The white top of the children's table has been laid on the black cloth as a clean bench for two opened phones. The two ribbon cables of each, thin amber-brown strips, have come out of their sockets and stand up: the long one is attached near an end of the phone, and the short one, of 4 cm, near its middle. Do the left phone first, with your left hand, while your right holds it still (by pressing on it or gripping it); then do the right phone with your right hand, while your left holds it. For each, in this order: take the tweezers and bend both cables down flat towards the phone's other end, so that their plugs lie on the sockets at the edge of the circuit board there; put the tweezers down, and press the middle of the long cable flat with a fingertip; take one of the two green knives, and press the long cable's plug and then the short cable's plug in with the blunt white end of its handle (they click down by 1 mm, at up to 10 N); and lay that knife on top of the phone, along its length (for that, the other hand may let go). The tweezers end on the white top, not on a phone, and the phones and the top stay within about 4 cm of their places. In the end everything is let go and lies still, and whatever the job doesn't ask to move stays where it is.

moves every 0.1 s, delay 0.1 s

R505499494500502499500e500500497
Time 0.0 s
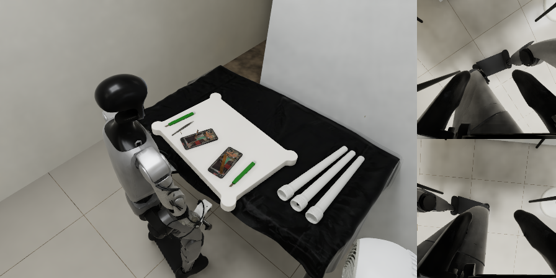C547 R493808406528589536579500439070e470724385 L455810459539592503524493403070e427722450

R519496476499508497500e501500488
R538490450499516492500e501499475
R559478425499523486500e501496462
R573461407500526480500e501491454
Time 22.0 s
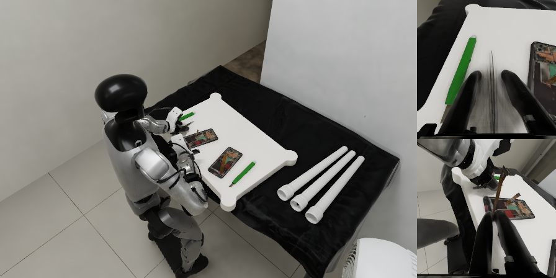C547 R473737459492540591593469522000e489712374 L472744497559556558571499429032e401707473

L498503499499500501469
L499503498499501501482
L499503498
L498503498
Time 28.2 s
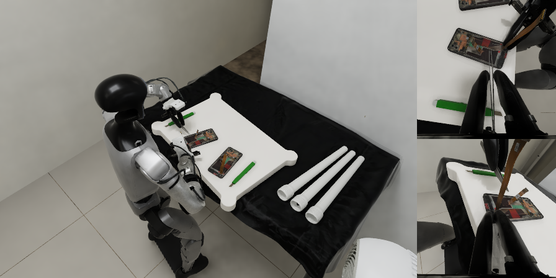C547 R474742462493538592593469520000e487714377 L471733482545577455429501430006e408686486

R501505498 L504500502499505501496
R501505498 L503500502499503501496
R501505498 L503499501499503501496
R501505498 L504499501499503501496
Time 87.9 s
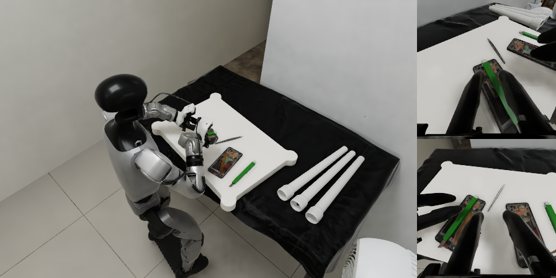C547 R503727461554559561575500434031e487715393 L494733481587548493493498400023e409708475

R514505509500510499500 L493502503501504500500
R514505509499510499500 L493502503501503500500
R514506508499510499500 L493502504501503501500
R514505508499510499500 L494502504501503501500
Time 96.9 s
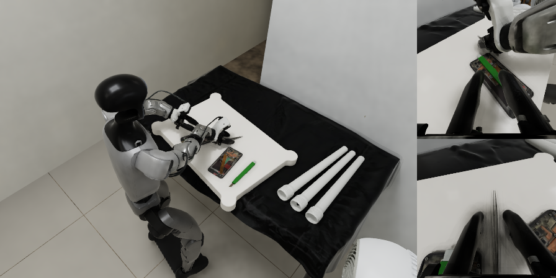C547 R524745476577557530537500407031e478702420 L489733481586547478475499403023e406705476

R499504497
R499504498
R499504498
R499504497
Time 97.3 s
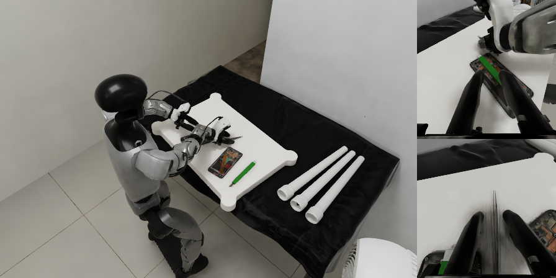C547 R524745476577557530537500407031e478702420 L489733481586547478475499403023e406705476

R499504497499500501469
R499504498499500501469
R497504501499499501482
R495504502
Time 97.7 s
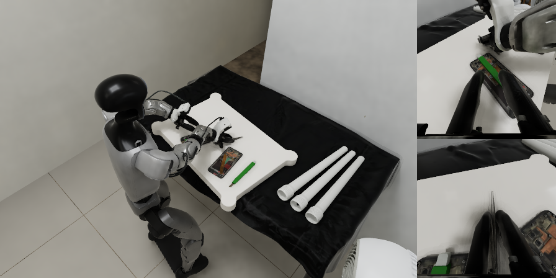C547 R526745475578556528535498406005e478702420 L489733481586547478476499403023e406705476

R495504502
R495504502
R495504502
R495504502
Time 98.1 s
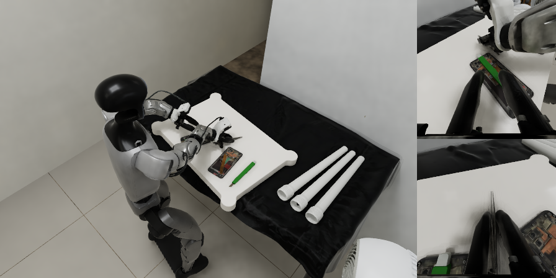C547 R526745475578556528535498406005e478702421 L489733481586547478476499403023e406705476

R495503502
R495502502
R495498502
R495493503
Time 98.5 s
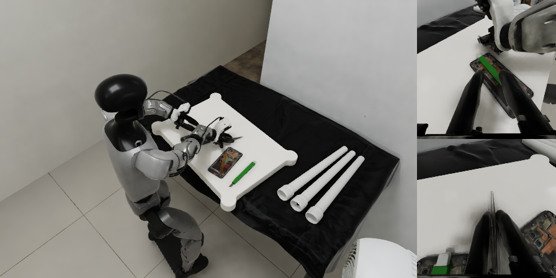C547 R526745475578556528535499406005e478702420 L489733481586547478476499403023e406705476

R495488504
R497483504
R499478506
R500475508504499498496
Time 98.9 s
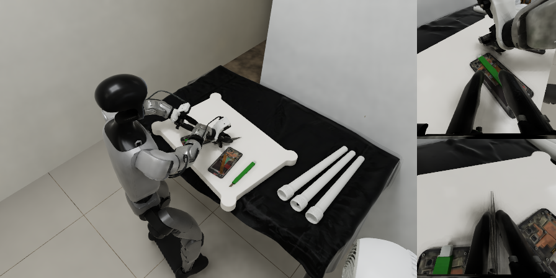C547 R524743474575560527536497407005e480704418 L489733481586547478476499403023e406705476

R500479507503500499496
R501482506504500499496
R501487505503500499496
R501487506504500498496
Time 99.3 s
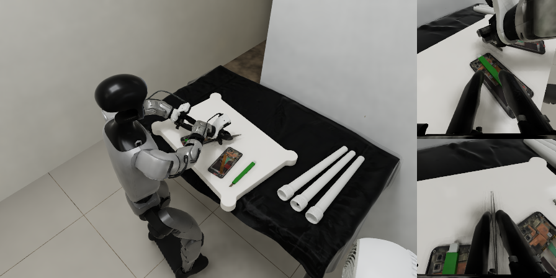C547 R524740474575560528537497407005e481704417 L489733481586547478476499403023e406705476

R501490505503500498496
R501490505503500498496
R501490505503500499496
R501490505503500499496
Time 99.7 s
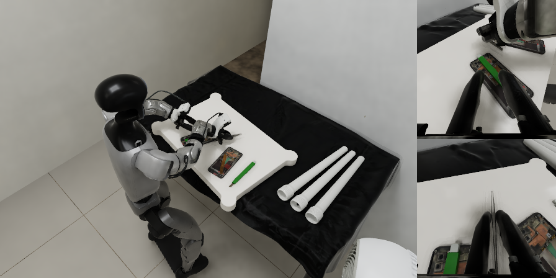C547 R524739475575560528537497407005e481704417 L489733481586547478476499403022e406705476

R501491505503500499496
R501494503
R501496502
R501498501
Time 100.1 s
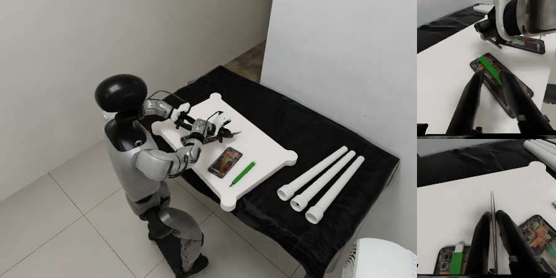C547 R524737476576558530537499407005e481704417 L489733481586547478476499403022e406705476

hold
hold
hold
R501500499499498500496 L501501498500500500478
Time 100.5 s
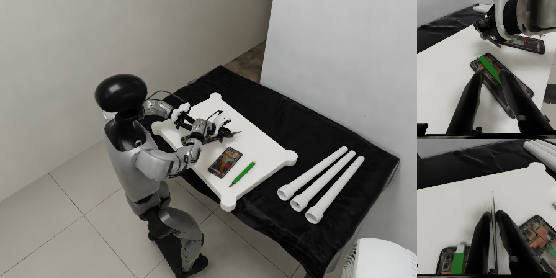C547 R524737476576558530537499407005e482704417 L489733481586547478476499403022e406705476

R502499497499495500496 L502501496500500500478
R502496496498488501496 L503501491499500501491
R502495495497483501496 L504502487
R501493495497481501496 L504502484
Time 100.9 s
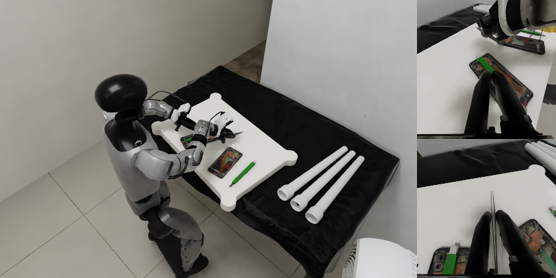C547 R527736473573559535545497411005e485705413 L489734479585548478476499403000e406706476

R500494494497481502496 L505502482
R500494493497482502496 L505502481
R500495492497483502496 L505503481
R500495491497484503496 L504503482
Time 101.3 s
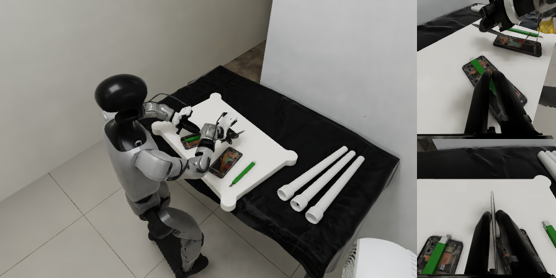C547 R529733471565560546561494421005e491705406 L491734475585547478476499403000e406707475

R501495490497485503496 L504503481
R502495489497486503496 L505503481
R503493490498487502496 L505504481
R503493490498487502496 L504503482
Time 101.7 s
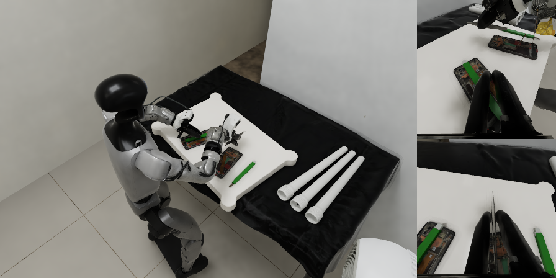C547 R530731467555563554573493433005e496703400 L493734470585547478476498403000e407708474

R503493489498488502496 L505502481
R503493488499488502496 L505502481
R503493488499489502496 L505502481
R504493488499489501496 L505502481
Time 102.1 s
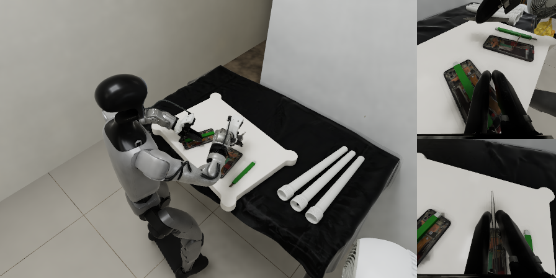C547 R532729462546566560583492444005e500699394 L494735465585548478476498403000e409710473

R505492488498489501496 L505501481
R506493486498490501496 L505501480
R507493485498490500496 L505501480
R506493485499490500496 L506501480
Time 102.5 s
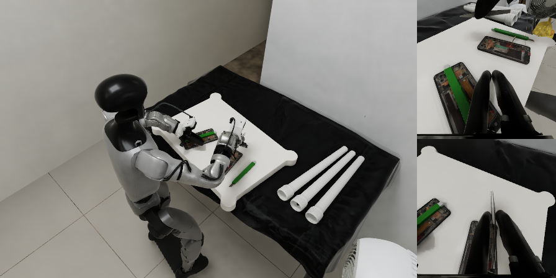C547 R532727458536568564590493457005e503694389 L496736460585548478476498403000e411712471

R507492486499491500496 L505502480
R507492486499491500496 L505502480
R507492486499491500496 L505502480
R508493484499491500496 L505501479
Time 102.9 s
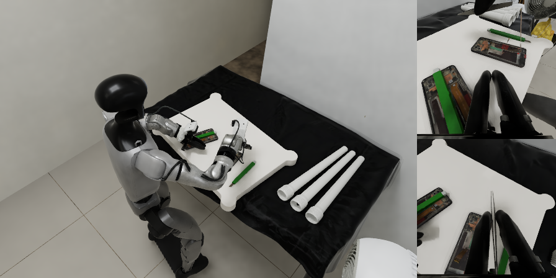C547 R533726453526570566595493470005e504690384 L497736455585548479477498403000e413714469

R508493484500492500496 L505501479
R508494483499492500496 L504501479
R508493483499492500496 L504501479501503499500
R507494483499492499496 L504501479
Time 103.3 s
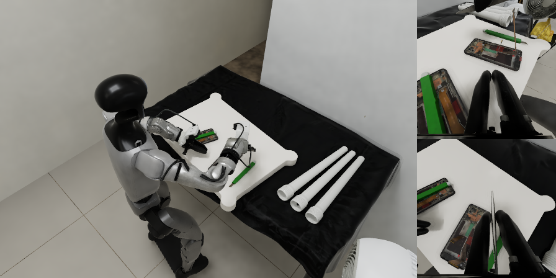C547 R533724448516572568598494482005e505687380 L499737449585548479477498403000e415716467

R507494483500492499496 L505501479
R506494483500492499496 L505501479
R507495483499493500496 L505502479
R507495482499493499496 L504502479
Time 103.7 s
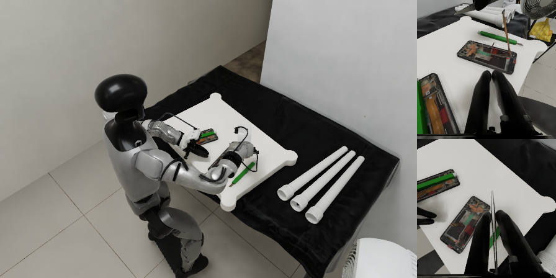C547 R533724443507573568600495495005e505685377 L501737444585547478476499403000e417717465

R506496482500493499496 L504502479
R505496482500493499496 L504502478
R504497482499493500496 L504502478
R504498482499493500496 L504501478
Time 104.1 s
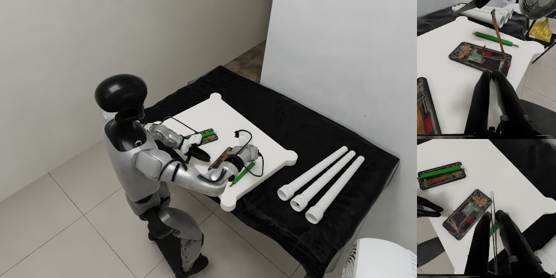C547 R533723438499574567600495507005e504683374 L502738439585547478476499403000e420719462

R504499481499493499496 L504501478
R503499482499493499496 L503502480
R503500481499494499496 L503502482
R502500482499494500496 L502502486
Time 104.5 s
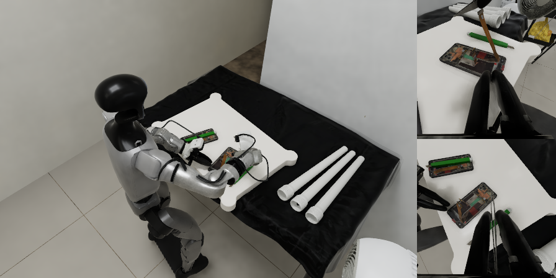C547 R531723433491575565598496518005e504682372 L504739435585548479476499403000e422720459

R502501481499494500496 L501502488
R501501482499494500496 L500502490
R501502481499495499496 L500501491
R500502482500495499496 L500502491
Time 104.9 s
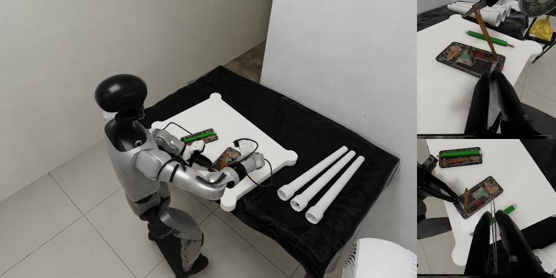C547 R529725427482576562595498530005e503682370 L504740434585548479476500403000e423720458

R500503482499495499496 L500502490
R499503484499495499496 L499503491
R499503483499495499496 L499503490
R499503483499496500496 L499502490
